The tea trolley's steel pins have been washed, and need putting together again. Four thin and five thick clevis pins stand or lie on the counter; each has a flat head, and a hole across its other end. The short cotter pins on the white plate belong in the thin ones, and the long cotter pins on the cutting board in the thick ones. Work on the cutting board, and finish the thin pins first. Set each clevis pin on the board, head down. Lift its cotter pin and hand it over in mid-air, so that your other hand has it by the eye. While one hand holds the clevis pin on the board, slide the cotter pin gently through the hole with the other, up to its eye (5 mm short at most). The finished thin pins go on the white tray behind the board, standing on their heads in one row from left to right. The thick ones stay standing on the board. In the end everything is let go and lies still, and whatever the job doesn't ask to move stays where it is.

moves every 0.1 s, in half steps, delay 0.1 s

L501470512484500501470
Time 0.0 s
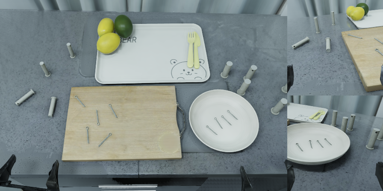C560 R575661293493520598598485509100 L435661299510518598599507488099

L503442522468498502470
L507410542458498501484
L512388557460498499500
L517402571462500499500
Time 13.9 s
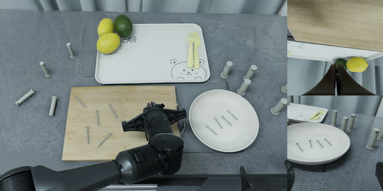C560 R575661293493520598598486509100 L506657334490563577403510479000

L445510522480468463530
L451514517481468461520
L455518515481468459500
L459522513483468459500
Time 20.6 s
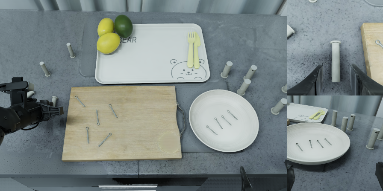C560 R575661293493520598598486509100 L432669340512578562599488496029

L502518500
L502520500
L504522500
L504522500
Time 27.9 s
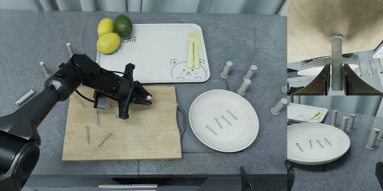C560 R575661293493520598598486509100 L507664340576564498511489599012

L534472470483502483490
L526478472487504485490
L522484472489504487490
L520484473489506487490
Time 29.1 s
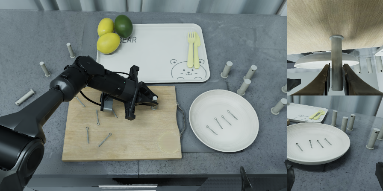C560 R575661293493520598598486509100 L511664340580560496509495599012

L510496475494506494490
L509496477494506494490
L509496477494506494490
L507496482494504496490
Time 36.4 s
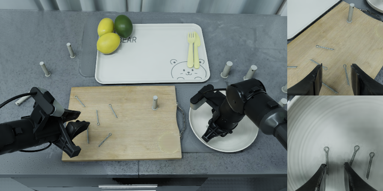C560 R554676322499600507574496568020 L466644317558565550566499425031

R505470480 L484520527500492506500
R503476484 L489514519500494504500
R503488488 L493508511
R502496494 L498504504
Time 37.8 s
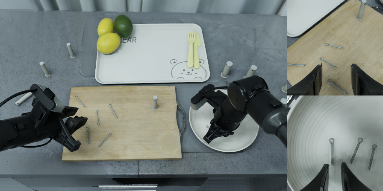C560 R554673320499600504573498568014 L464646321554566552569501427031

R490520505494500498500
R490520505494502496500
R492520503
R494518500
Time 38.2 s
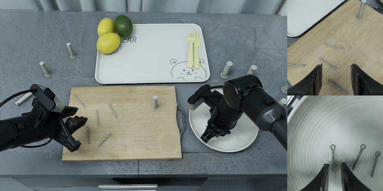C560 R553675321500600502572499569014 L464646321554566552569501427031

R496518500
R496520500
R498520500
R498522498
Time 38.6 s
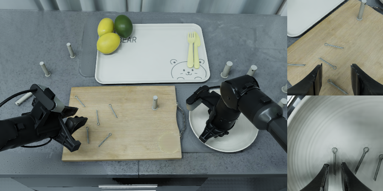C560 R553677321500600500573499569014 L464646321554566552569501427031

R500520496
R500518496
R500516496
R500516496
R500516496
R500516496
R500500500500500500500
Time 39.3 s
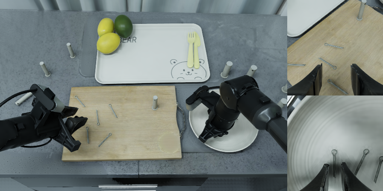C560 R552677321500600501573499568014 L464646321554566552569501427031

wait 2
R500498498
R502496498
R502494498
R502494498
R502494498500500500486
R500494500500500500486
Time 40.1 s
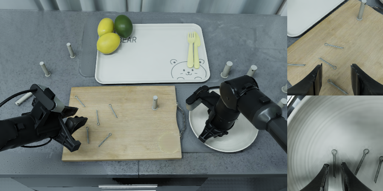C560 R552677321500600501573499568008 L464646321554566552569501427031

R500496500
R500496500
R500496500
R500496500
R493478509508494501499 L512490503492502495488
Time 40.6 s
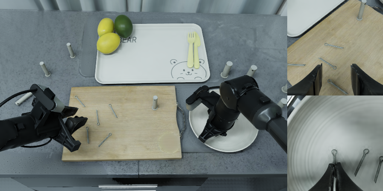C560 R552677321500600501573499568002 L464646321554566552569501427031

R485460519514488501499 L524482504485504487488
R474454526522474501499 L537482508479504481493
R466458526526464500499 L544486505474506478500
R462466525528458498499 L548490503474506476500
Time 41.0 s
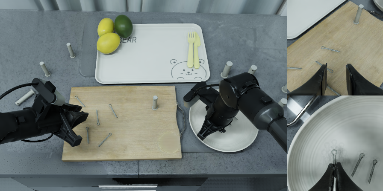C560 R550673323499600507568496573002 L466644322558566548568493427019

R458468529532456498499 L550492501472506476500
R454468529534454498499 L552492501472508476500
R454468529534454498499 L554492498472508476500
R453470523534454498499 L556490496472510474500
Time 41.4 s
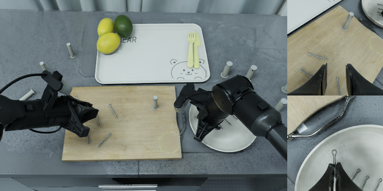C560 R543668326496598520549485586002 L473644324566565538565476428019

R453472521534454498499 L556490494472510474500
R451472517534454498499 L556490492472510474500
R449470517534454496499 L557490488472512476500
R447466516534454496499 L559488486472512476500
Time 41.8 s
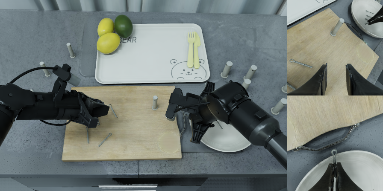C560 R536665328491594532527472592002 L479645325573562528560460431019

R445464516536454498499 L561488484472514476500
R445462512538454497499 L561488480472514476500
R443460510538454497499 L561488478474514476500
R440458508538454497499 L555486476477514479500
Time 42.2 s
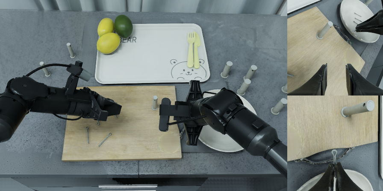C560 R528661328484590542504458591002 L487647326579558517554446435019

R440456506538454499499 L550484475481514481500
R440456504540454499499 L544482471483514483500
R440454502540458499499 L540482469485512485500
R454462505532468502499 L530480472489512487500
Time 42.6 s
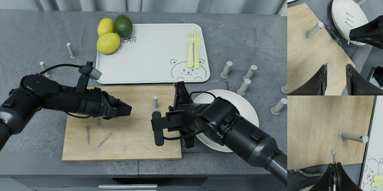C560 R520657326475583549481446582002 L493648325583555510549437440019

R458464505528474502499 L526478472491512489500
R462466504526476504499 L524478472493512488500
R462464504526476504499 L524478470493512488500
R464466506524478504499 L524478470493512488500
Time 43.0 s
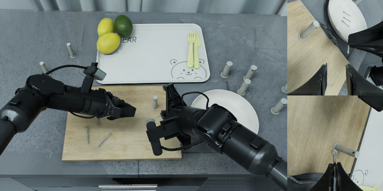C560 R515654325469579553470439573002 L495649325584554507547435441019

R468466506522482505499 L522478468493510488500
R470468506522484507499 L520478469495510488500
R472470508520488507499 L518478471495510490500
R472470508520486507499 L518480471495510490500
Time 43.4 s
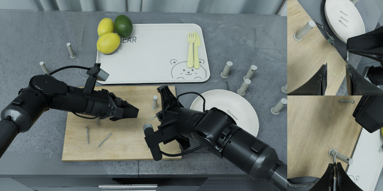C560 R513652324465576554463436567002 L497649324585553506546433441019

R472470506520486507499 L518482471495512490500
R474470506518488507499 L516482473495510490500
R478472507514492507499 L514482473495510492500
R481474511513494507499 L512478473497510492500
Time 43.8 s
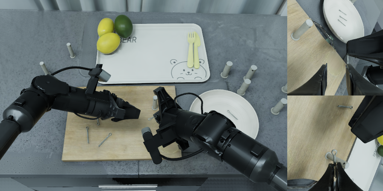C560 R511651323463575555459434563002 L498649323585553504545432442019

R483476511513494507499 L512478473497510492500
R483476511513494509499 L510478475497508492500
R483476511513496509499 L510478475497508492500
R485478511511496507499 L509480477497508492500
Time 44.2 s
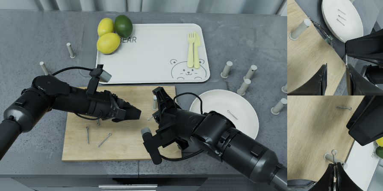C560 R510651324462574556459432561002 L499649323585552503544432441019

R490484507506498506499 L507484482498506494500
R494490504 L503488488
R496492502 L502494494
R498494502
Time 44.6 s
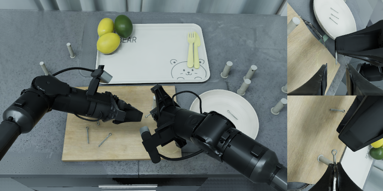C560 R509649324460571558460430559002 L500647320587550500540430441019

R500496502
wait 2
L504506498
L506512498
L506512498
L508512503
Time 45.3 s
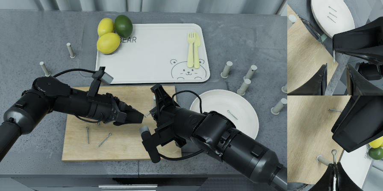C560 R509649325459571558460429558002 L500647319587549499539429441019

L510512505
L513512507
L513512507
L507512510
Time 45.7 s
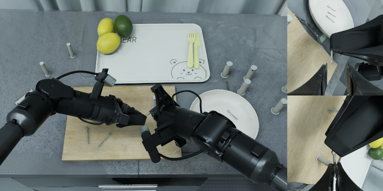C560 R509649325459570558460429558002 L502648318587549499539429441019

L503512510
L501512510
L501512510
L499512510
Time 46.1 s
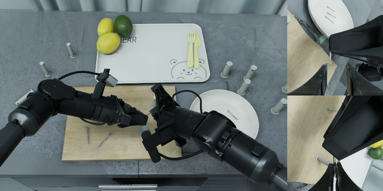C560 R509649325460570558460429558002 L503648319587549499539430441019

L499510508
L498504504
hold
hold
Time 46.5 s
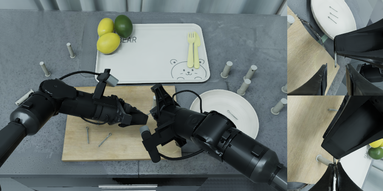C560 R509649325460570558460429558002 L503649319587550500540430441019

hold
L500500500500500500481
L500500500500500500481
L500500500500500500494
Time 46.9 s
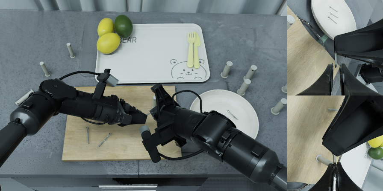C560 R509649325459570558460429558002 L503649320587550500540430441004

hold
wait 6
R500500500500500500514
R500500500500500500513
R500500500500500500509
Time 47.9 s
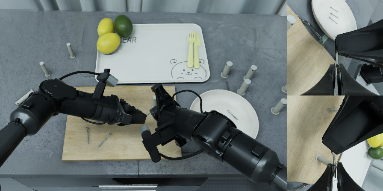C560 R509648325459570558460429558009 L503650320587550500540430441001

hold
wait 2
R511484489498502500500 L480488503510498505499
R521468481494506500500 L460476507521494511499
R526476494480514505516 L443476510529490516499
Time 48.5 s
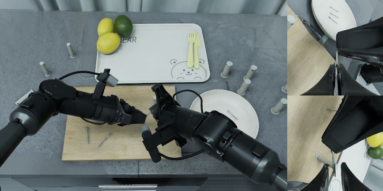C560 R509647324459570559461429558013 L502649319586550501541431440001

R525496512468522508516 L431482513533488520499
R522518527458524509509 L427494517534486522499
R516536531452524509500 L427500517536484522499
R512544529451520511500 L425502519536484524499
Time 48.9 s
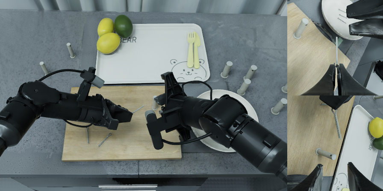C560 R513644327461575553473436572029 L493645319582556512548446431001

R508542528451520515500 L425504519536484524499
R504538526451516519500 L423506521534484526499
R501536522449514521500 L423508521534484526499
R499534520449510523500 L425508521534484526499
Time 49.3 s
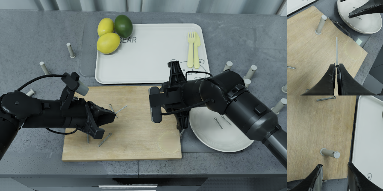C560 R515649334460583539488453587029 L483645319574562526556464425001

R497532516450508527500 L427508521532482526499
R495530512450506529500 L433508520528484524499
R493528511450504533500 L439508522526484522499
R492528501454500533500 L445508524521486521499
